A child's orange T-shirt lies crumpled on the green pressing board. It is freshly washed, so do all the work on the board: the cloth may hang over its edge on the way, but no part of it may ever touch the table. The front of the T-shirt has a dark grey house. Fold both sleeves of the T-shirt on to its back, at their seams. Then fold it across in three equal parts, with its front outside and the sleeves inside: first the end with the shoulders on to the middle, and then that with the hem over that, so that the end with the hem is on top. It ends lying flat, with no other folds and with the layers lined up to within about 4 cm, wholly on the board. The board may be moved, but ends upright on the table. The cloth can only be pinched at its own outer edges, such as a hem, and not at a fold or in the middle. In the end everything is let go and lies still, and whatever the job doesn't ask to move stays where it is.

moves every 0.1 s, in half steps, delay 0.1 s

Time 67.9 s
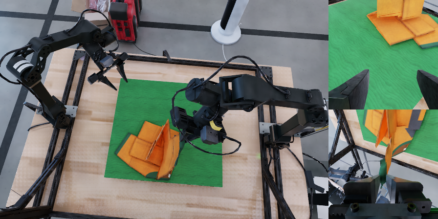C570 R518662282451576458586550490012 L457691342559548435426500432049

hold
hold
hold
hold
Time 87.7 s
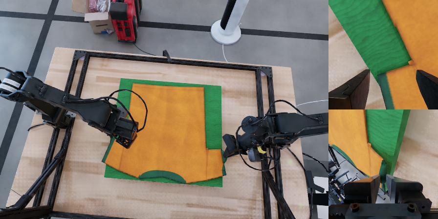C570 R564712278442572460577564504012 L460705296502600508585502448047

L453512436494464506500
L487502480497488501500
L505496503
L503496502
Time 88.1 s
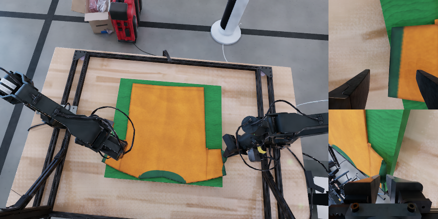C570 R564712278442572460577564504012 L452708287497600505594505467047

hold
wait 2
L504520498500498500500
L507542497500494500500
L506542499
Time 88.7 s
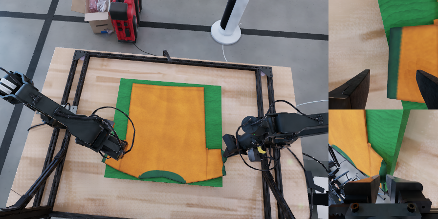C570 R564712278442572460577564504012 L453710286498600505594504467047

L503530499
L500516500500500500460
L500508500500500500460
L500504500500500500465
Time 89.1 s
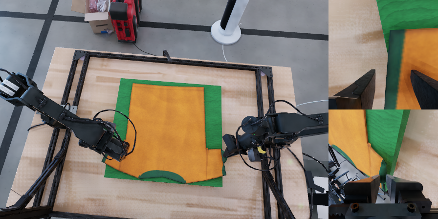C570 R564712278442572460577564504012 L453715286497600505595504469036

L500502500500500500485
L499502502502500501489
L499502502502500501489
L502500501500500500489
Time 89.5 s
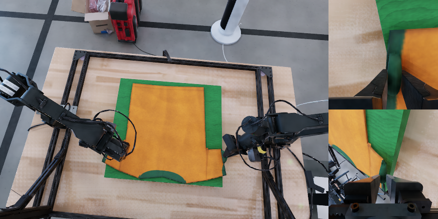C570 R564712278442572460577564504012 L453715286498600505595504469012

hold
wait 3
R480464501491504487490 L506456499484496502490
R459430504486508474490 L514412500470490502490
R432430506485514464490 L540400497470480502490
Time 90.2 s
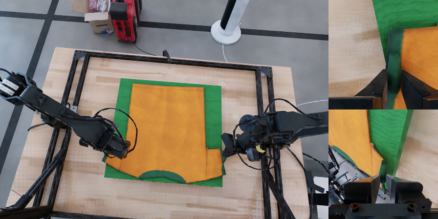C570 R561708278446573459580560501012 L455710287497600499596502471012

R417452506489516462490 L563416495478474500490
R407488507494518461490 L587456494489468498490
R405512507499520461490 L598492492498466499490
R422552507506518458490 L581516493503472499514
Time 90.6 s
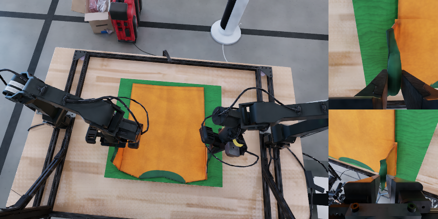C570 R544700280461583460592537487012 L468697287498599486599500489012

R439574506511516457490 L558520495506480499500
R466564504511510469514 L527506499503492499524
R484540502508506484506 L512488500501498498514
R496508500503502495524 L512472493505512496515
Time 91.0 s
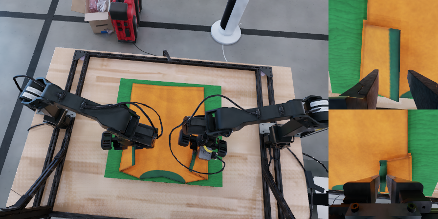C570 R534712281480593468597514480016 L478699286501599489600499501033

R497490501501500498518 L520464487510524492509
R505460510498508499519 L531488470523556484508
R512440522496516500508 L537518457532582476500
R530446560489544502507 L542534446538596470500
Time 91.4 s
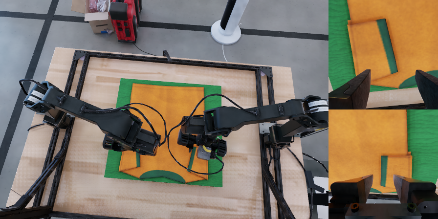C570 R535708282480593469596513476041 L482696281506600498596493474046

R545464593482568502500 L544532447538596470500
R555474610479578503500 L545532448539594473500
R555474610481578504500 L545534448539594473500
R554472609481576504500 L545534448538594470500
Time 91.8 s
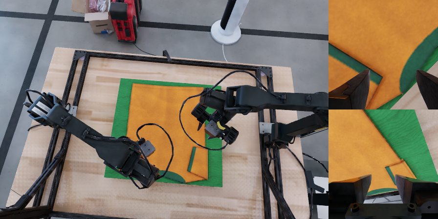C570 R543699300464589472575510435046 L489702267528595511556493417047

R554470609482576502500 L544530450538596470500
R555466610481576504500 L527518470523556484500
R556466608481578504500 L508506491508518495500
R534482565487548501500
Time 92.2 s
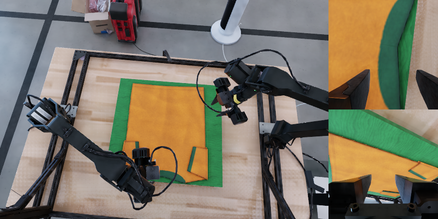C570 R553693321450585485531501405046 L493708257547588508507505400047

R509494520494516501500
hold
hold
hold
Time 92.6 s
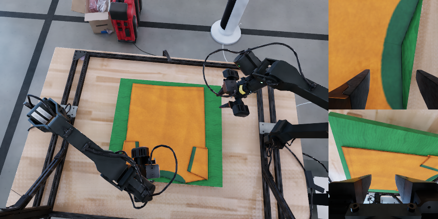C570 R556691326447584489516498401046 L493708258546588509508505400047

hold
L502522497500498500500
L504542491500496500500
L503542495
L501530498
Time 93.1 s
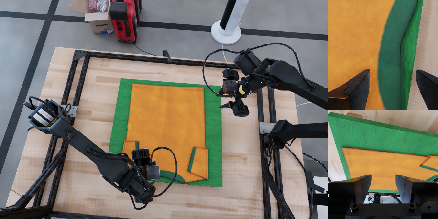C570 R556691326447584489516497401046 L493713257546588509509505401047

L500516500500500500460
L500508500500500500460
L500506500500500500465
L498504496500500500472
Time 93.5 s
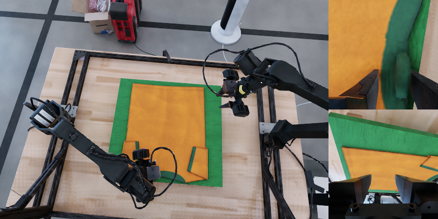C570 R556691326447584489516497401046 L494715258547588510511506401029

L498506496499500502472
L498504496499500502472
L498504499499500502474
L499506502502500501489
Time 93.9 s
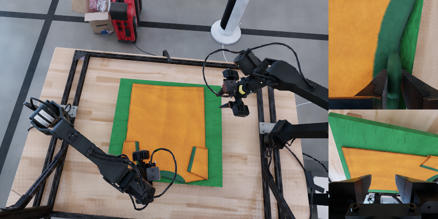C570 R556691326447584489516497401046 L494715256547588508510504401013

L499504502502500501489
L498504503502500501489
hold
L500462507502502508490
L501420510502504516490
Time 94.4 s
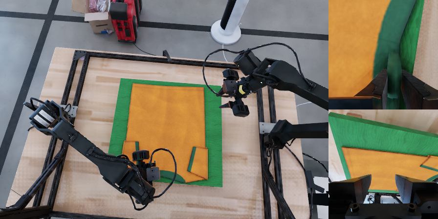C570 R556691326447584489516497401046 L494715256547588509510505401012

L504394519499506516490
L506394528497506512490
L505404544494508513490
L505410555491512511490
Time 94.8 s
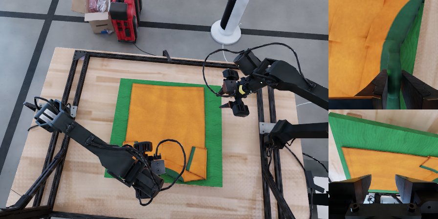C570 R556691326447584489516497401046 L495697262536593508506506400012

L507426571488514507490
L507436581487514506490
L508460591482512505490
L506480597479512503490
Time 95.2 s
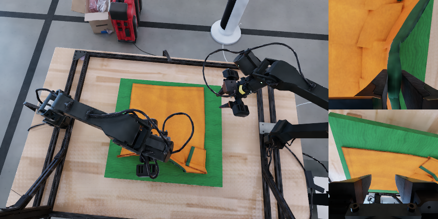C570 R556691326447584489516497401046 L496684274530595499499499400012

L507500600473512501490
L507506600468512498490
L507520593464510496490
L506534590464510496490
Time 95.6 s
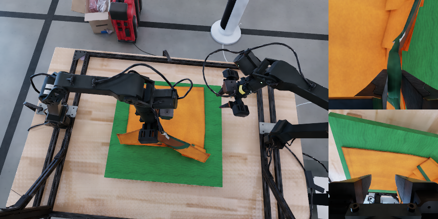C570 R556691326447584489516497401046 L497683295526594479492480402012

L505554577466508494490
L505568565466506494490
L505584548467506493490
L502588542469506492490
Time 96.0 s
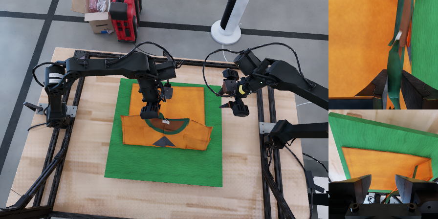C570 R556691326447584489516497401046 L497693312527585454488456411012

L502552523483504494516
L502512508495502497516
L502474504501502498526
L505458510501500498515
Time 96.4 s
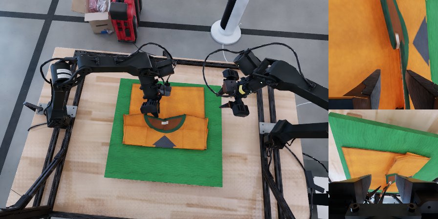C570 R556691326447584489516497401046 L497703317528577442484444419028

R464516527501506491500 L481450497511492486514
R424530551501512484500 L452450478522484474507
R405538562502514482500 L423464457533476460506
R407540563502514482500 L404474445540470452500
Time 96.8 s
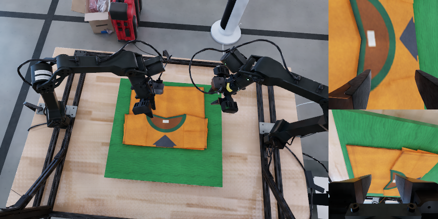C570 R546695333453588492512497401046 L490695315540578452484455412045

R407540563500514481500 L396476440543468449500
R407540563500516481500 L398472444542468446500
R405540562502516482500 L398470444542468446500
R405542562502514482500 L398468444542466446500
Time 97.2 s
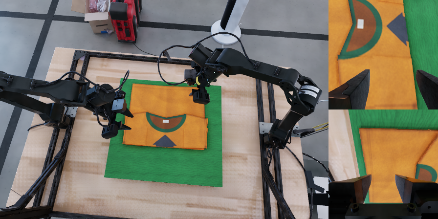C570 R528704345464593497502497400046 L469692301572568487492489401047

R445526538500510488500 L439476470526478467500
R482506512 L479486491508492488500
L500494500
L499494497
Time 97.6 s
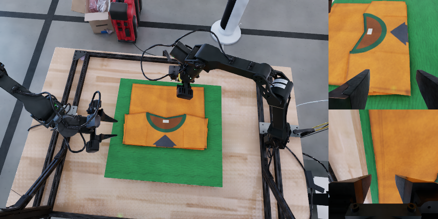C570 R518709352471596499496497400046 L459690296584553506504506400047

L501494498
L501494498
hold
hold
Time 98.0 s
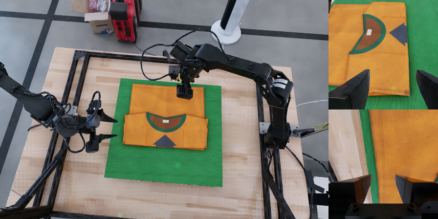C570 R518709352471596499496497400046 L459689296584553506503506400047

hold
R498522506
R497542515500498500500
R499542513
R500530504
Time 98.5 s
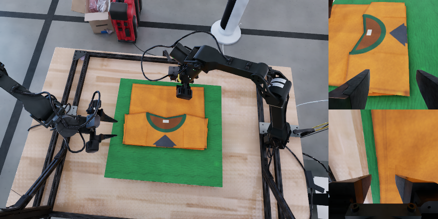C570 R518714353471596499496497400046 L459689296585553506504506400047

R498514499500500500460
R498508499500500500460
R500504500500500500466
R500502500500500500486
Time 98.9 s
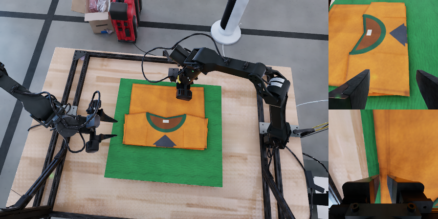C570 R518717354471596499497498400013 L459689296585553506504506400047

R500502500500500500488
R500500500500500500488
R500456496500500500488
R499412490
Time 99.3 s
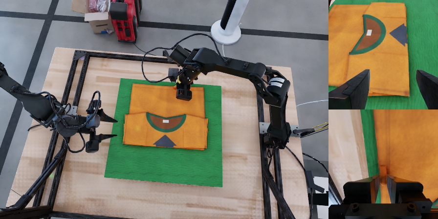C570 R518716354471596499497498400012 L459689296585553506504506400047

R499390480
R499390473
R498402458
R498406448503500499490
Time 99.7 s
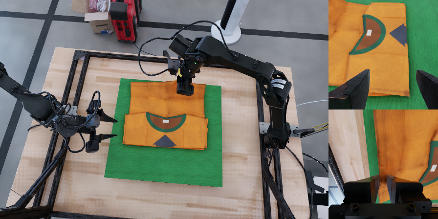C570 R517696350471596499497498400012 L459689296585553506504506400047

R496418433507500500490
R494426420512500500490
R494454406514500500490
R496472400516500498490
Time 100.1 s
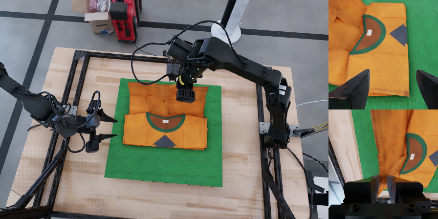C570 R515680335471596504497503400012 L459689296585553506504506400047

R496494395520500499490
R495506394524500499490
R495518397532502499490
R494526399534502498490
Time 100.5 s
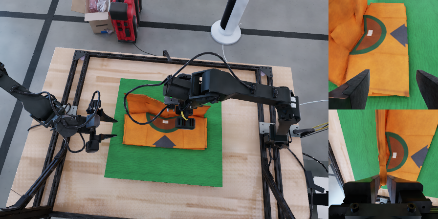C570 R514679314472594519499519402012 L459689296585553506504506400047

R495546411534500498490
R495566423534500498490
R497586438533500497490
R496592447532500499490
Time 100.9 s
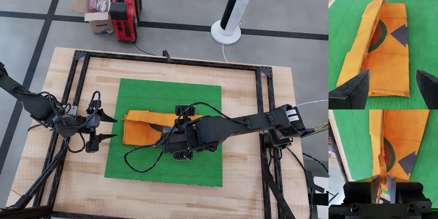C570 R514690297473587541500543410012 L459689296585553506504506400047

R498576466522500500514
R499556476514500500500
R499520487507502500523
R500496493503502499513
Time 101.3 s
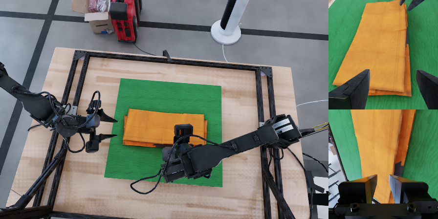C570 R514703290473580553501556417026 L459689296585553506504506400047

R511468498497500501515
R522452502493498500509
R563466531481498500508
R597488556471500498500
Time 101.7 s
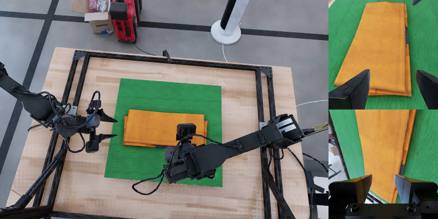C570 R517697290473582551500553415044 L459689296585553506504506400047

R615502569467498495500
R613502568467498495500
R613500568469498497500
R613500568469498497500
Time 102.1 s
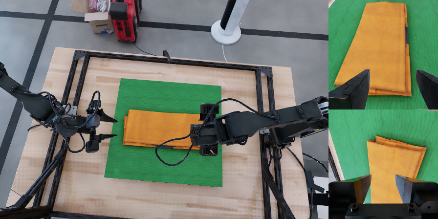C570 R539696304476592531501532405046 L459689296585553506504506400047

R616502568469498497500
R614500567466498497500
R614500567466498497500
R612500566469498497500
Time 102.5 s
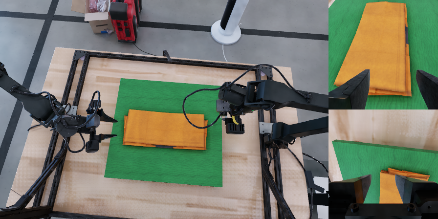C570 R562695318478597509501509400046 L459689296585553506504506400047

R568500539482500498500
R521498511493500500500
hold
hold
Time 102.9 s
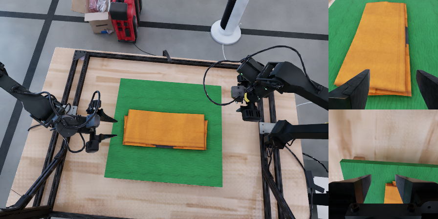C570 R574695324479598497502497400046 L459689296585553506504506400047

hold
hold
hold
hold
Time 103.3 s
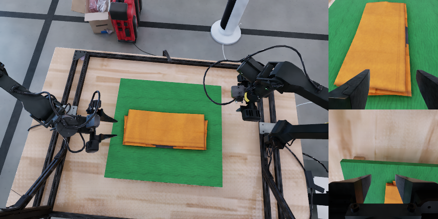C570 R574694324478598497502497400046 L459689296585553506504506400047

hold
hold
hold
hold
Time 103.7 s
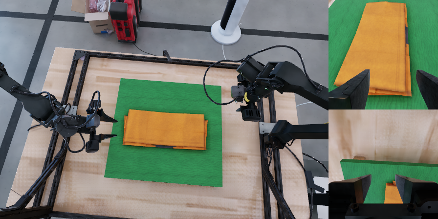C570 R574694324478598497502497400046 L459689296585553506504506400047

hold
hold
hold
hold
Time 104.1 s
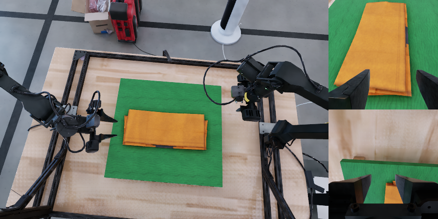C570 R574694324478598497502497400046 L459689296585553506504506400047

done
